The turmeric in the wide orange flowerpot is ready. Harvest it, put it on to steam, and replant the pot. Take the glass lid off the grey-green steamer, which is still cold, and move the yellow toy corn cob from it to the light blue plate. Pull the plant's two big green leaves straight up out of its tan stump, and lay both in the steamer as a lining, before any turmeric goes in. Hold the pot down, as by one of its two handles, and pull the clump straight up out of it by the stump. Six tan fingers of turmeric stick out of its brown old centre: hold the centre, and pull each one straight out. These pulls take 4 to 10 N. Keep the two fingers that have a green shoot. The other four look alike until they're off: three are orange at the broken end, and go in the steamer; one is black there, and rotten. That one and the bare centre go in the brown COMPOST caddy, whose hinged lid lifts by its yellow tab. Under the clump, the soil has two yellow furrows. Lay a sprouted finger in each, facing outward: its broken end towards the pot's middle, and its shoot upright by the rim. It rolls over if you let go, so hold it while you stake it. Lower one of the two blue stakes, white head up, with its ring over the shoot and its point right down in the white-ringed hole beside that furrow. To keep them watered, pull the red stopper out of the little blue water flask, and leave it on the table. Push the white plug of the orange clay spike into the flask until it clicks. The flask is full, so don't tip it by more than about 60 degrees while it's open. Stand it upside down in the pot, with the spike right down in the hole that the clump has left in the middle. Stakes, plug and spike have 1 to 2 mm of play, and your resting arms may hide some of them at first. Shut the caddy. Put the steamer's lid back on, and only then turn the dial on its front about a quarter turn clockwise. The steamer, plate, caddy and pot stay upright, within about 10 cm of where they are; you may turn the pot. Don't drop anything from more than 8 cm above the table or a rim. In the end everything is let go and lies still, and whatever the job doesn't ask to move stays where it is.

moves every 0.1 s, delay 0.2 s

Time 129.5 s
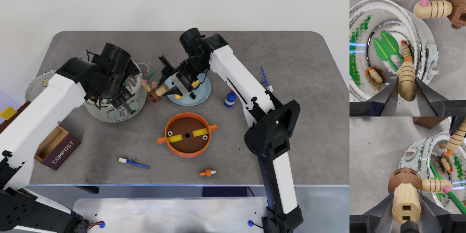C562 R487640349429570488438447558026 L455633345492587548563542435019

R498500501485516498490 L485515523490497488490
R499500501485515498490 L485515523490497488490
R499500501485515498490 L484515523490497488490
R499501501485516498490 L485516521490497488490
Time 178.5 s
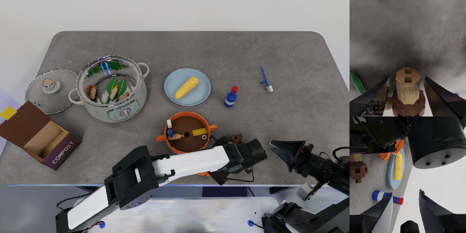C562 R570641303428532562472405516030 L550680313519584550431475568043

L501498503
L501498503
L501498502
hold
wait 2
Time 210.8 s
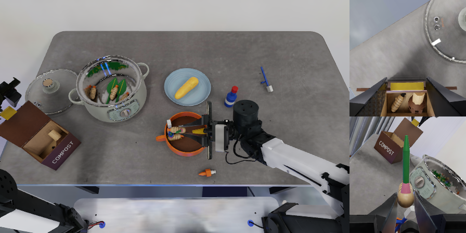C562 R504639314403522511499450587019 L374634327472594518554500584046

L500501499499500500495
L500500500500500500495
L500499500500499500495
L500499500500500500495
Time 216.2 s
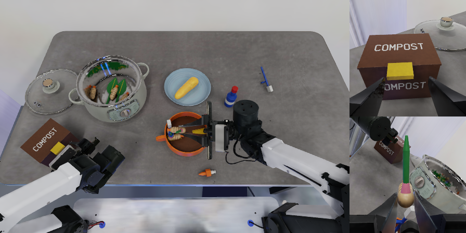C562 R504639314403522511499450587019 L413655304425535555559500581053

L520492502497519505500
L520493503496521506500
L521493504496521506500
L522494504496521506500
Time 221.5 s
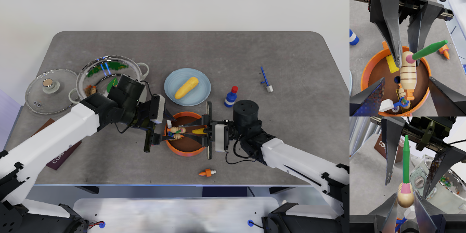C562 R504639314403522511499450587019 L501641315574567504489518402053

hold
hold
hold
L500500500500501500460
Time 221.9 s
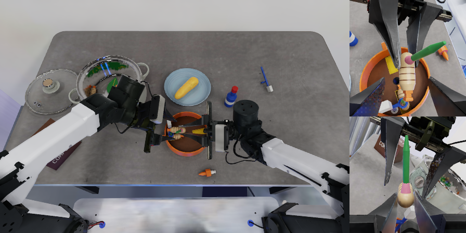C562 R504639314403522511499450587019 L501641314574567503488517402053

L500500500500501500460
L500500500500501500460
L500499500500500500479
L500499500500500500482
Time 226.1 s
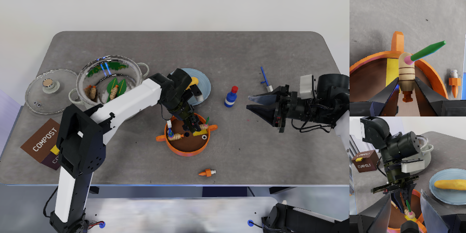C562 R550618325411529534542530586034 L522664326558579480522461410019

R514511511482512506500 L498504502
R513512511482512506500 L498503502
R514511511482512507500 L499503501
R514511511483512507500 L499502501
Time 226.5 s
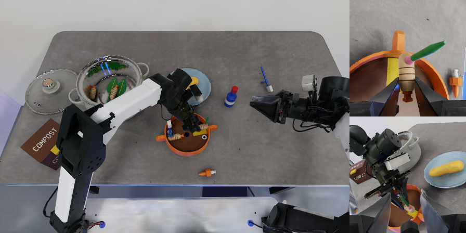C562 R555623329414531541551551569034 L522665326557580481523462410019

R514511511483512506500
R514511511483512506500
R514511512483512506500
R514511512483512506500
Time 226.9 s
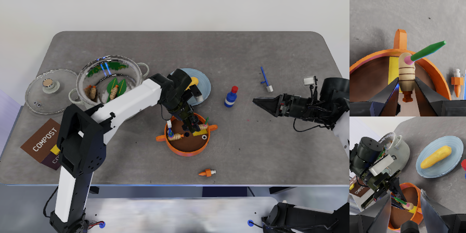C562 R560628333418535546555569546034 L521665326557580481523462410019

R514511512484512507500
R515510512485513508500
R515510512486513508500
R514511511486513509500
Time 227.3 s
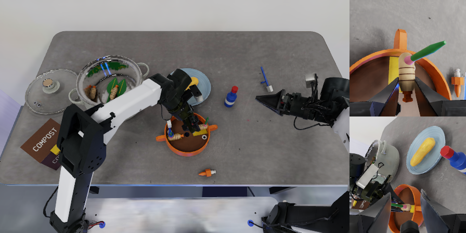C562 R565633338422539550554582521034 L521665326557580481523462410019

R514511511486514509500
R515511512486514509500
R515510513487514509500
R515511512487514510500
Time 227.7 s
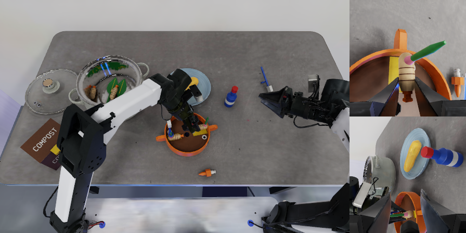C562 R569638342427541555546589495034 L521665326557580481523462410019

R515511512487514510500
R515511512486514509500
R515511511486514509500
R515511511486515509500
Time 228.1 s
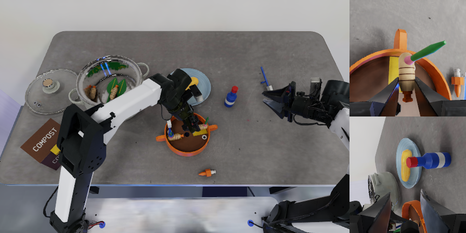C562 R574642345431542559533591475034 L521665326557580481523462410019

R515510512487515509500
R515511513487514509500
R516511512487514509500
R516511512487514509500
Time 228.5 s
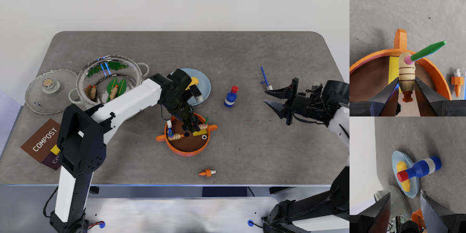C562 R579647349437546563514586451034 L521665326557580481523462410019

R516510512487515509500
R516511512488515509500
R516511512488515510500
R516511512489516511500
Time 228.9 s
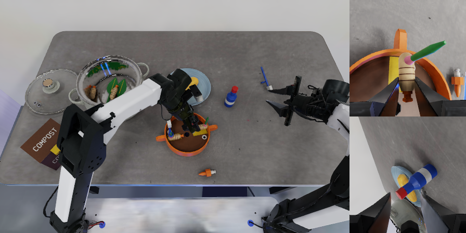C562 R583651353442550564496577436034 L521665326557580481523462410019

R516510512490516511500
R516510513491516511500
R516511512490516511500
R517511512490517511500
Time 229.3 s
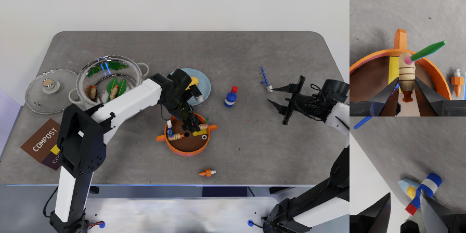C562 R588657357448553567471563428034 L521665326557580481523462410019

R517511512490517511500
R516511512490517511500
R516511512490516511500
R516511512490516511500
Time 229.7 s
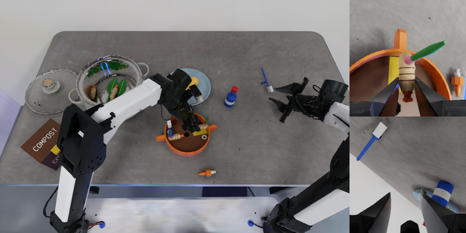C562 R593661361454555570448547429034 L521665326557580481523462410019

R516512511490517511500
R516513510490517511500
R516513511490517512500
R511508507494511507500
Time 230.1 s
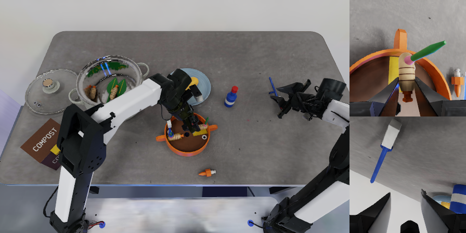C562 R597666365460559571429529436034 L521665326557580481523462410019

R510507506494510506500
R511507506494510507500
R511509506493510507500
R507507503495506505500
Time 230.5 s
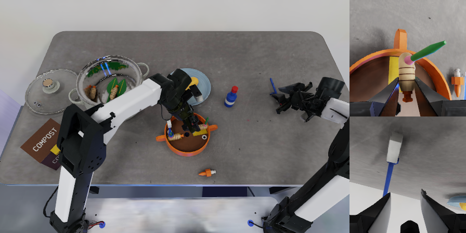C562 R601668368464561571418516445034 L521665326557580481523462410019

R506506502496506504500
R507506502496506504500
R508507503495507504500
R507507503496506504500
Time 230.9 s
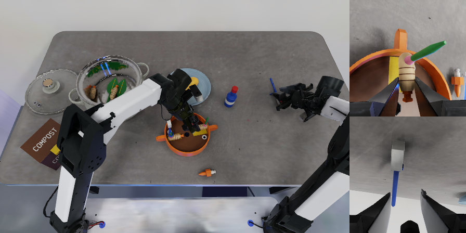C562 R602670370466563570413508451034 L521665326557580481523462410019

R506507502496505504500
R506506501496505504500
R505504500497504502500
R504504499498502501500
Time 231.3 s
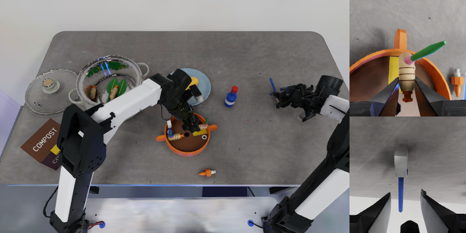C562 R604672371468564570410502457034 L521665326557580481523462410019

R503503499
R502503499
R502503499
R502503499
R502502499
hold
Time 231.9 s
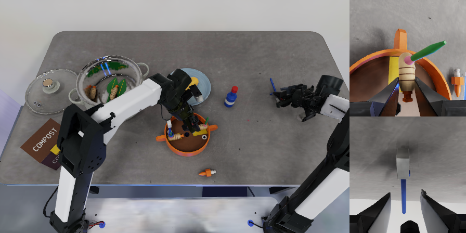C562 R605672371469564570409500459034 L521665326557580481523462410019

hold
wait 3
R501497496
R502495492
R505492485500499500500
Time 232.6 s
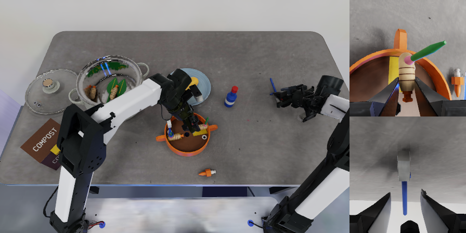C562 R605673371469565569409499459034 L521665326557580481523462410019

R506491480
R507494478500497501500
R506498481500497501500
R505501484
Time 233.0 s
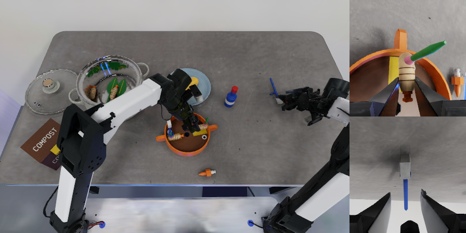C562 R608670365469565569408499460034 L521665326557580481523462410019

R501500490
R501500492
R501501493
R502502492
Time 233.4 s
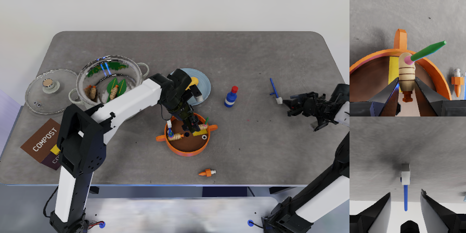C562 R611671360468565568409498459034 L521665326557580481523462410019

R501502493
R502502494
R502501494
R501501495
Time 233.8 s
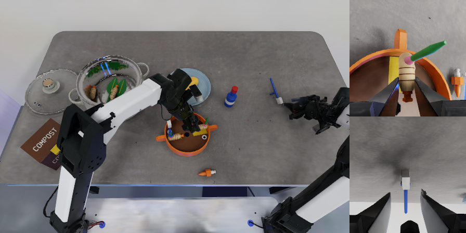C562 R612672358468565568409498458034 L521665326557580481523462410019

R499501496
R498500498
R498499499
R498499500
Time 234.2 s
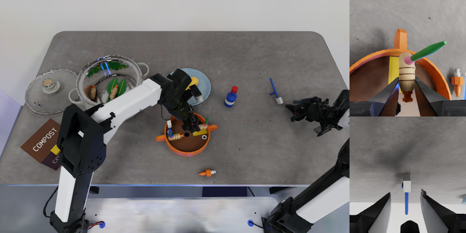C562 R613672356468565569409498458034 L521665326557580481523462410019

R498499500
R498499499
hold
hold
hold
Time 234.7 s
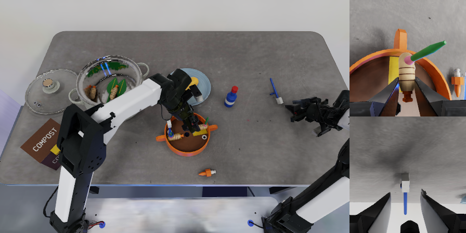C562 R613672356467565569409498458034 L521665326557580481523462410019

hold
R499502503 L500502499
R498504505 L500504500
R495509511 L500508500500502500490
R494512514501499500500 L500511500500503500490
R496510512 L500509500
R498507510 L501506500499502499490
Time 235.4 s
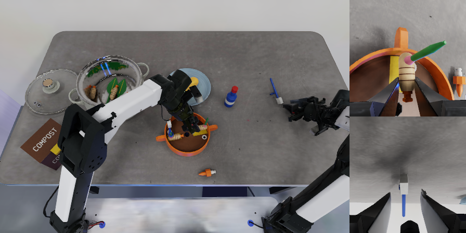C562 R611674358466564568410498456034 L521667326556580480522462410019

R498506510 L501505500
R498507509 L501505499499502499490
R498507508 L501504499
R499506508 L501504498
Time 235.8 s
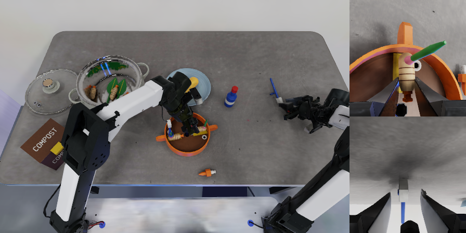C562 R610677361465564569410499456034 L521670327556580479521462410019

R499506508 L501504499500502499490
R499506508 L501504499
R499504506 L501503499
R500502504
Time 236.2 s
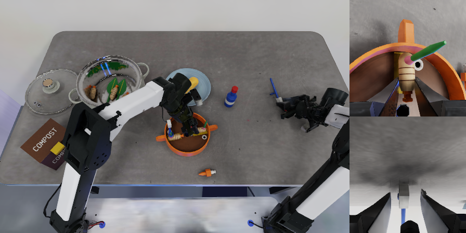C562 R609679363465564569410499456034 L521671327555580478519462410019

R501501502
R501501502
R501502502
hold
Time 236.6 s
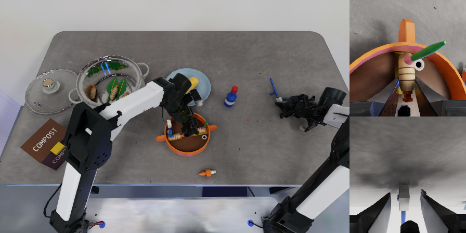C562 R608680364465564569410499456034 L521672327555580478519462409019

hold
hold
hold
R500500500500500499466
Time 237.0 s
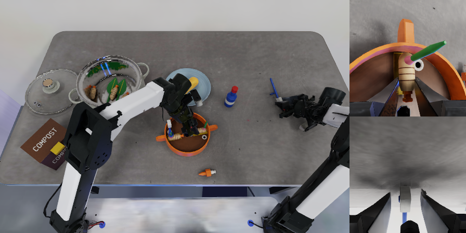C562 R608680365466564569410499456034 L521672326556580477518462409019

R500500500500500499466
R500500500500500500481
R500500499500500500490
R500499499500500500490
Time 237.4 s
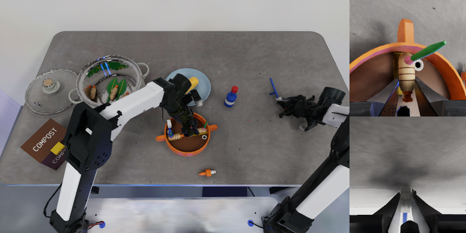C562 R608680365466564569410499457011 L521672326556580477518462409019

R500499500500500500490
R500495500
R500491499
R499483499500500499490
R498478499500499498490
R495476497501496495490
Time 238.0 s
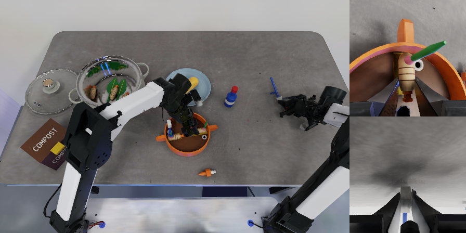C562 R608678365466564569410499457011 L521672326556580477518462409019

R491478495502493492490
R486484493503490488490
R483490491504489485490
R482493490504488484490
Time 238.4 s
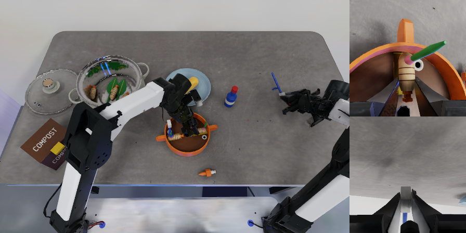C562 R607670364467565569412505453011 L521672326556580477518462409019

R483492491505487483490
R484492491505487482490
R483493491505487482490
R484492491505487482490
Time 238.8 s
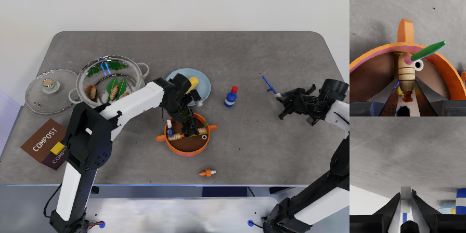C562 R599666360470567568424526440011 L521672326556580477518462409019

R484491491506486482490
R484491491505486482490
R483492491505487482490
R483492491505487482490
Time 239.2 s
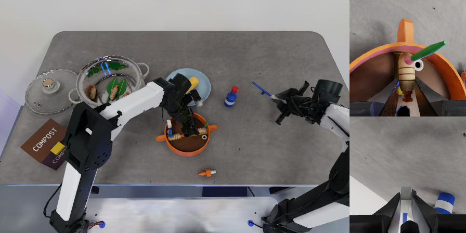C562 R593662357473568568443545432011 L521672326556580477518462409019

R484492491506487482490
R485491492506487482490
R484491492506487482490
R484491492506487482490
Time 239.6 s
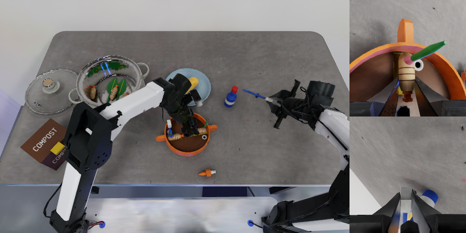C562 R586659353475569568465560428011 L521672326556580477518462409019

R484491491505487482490
R485491492505487481490
R485491492506487481490
R484491491506488482490
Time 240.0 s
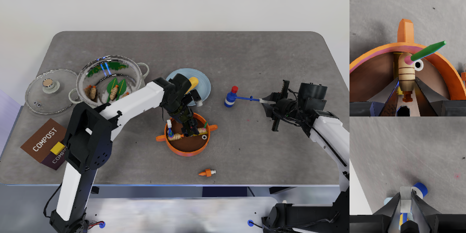C562 R579656350478568570491570429011 L521672326556580477518462409019

R484490491507488482490
R483490491507488482490
R483489491508489481490
R483488491509489481490
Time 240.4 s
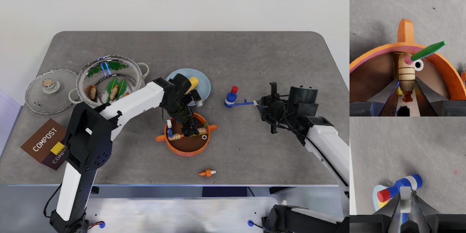C562 R573653346481567571514574434011 L521672326556580477518462409019

R483488492509489482490
R483487493509489482490
R483487493509489482490
R483486493510489481490
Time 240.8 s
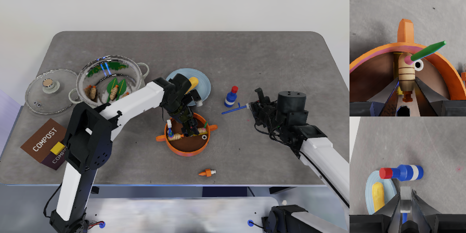C562 R565649342484564575539574445011 L521672326556580477518462409019

R483486492510489482490
R483486492510490482490
R483486493510490482490
R483486493510490482490
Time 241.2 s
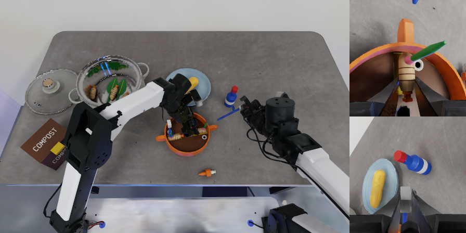C562 R557645338485558580564567463011 L521672326556580477518462409019

R483486492510489482490
R482485492510489482490
R482486492509490482490
R482487492510490482490
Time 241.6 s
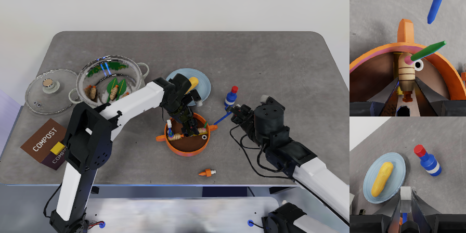C562 R549640334484553584582555481011 L521672326556580477518462409019

R482487492510490483490
R481491492511490483490
R481495491511491483490
R482499491511492484490
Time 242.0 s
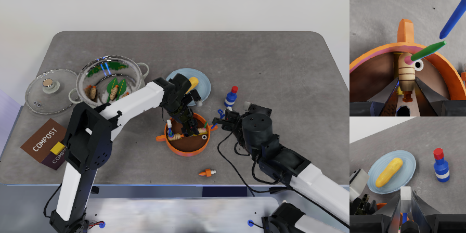C562 R541637330482547586593537499011 L521672326556580477518462409019

R484500493510494486490
R487501495508496489490
R493498499506498494490
R495497499505498496490
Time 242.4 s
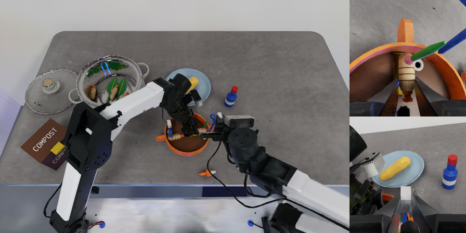C562 R534639326481542589597519512011 L521672326556580477518462409019

R493498498505498496490
R493499498505498495490
R494499498505498495490
R495497498504498496490
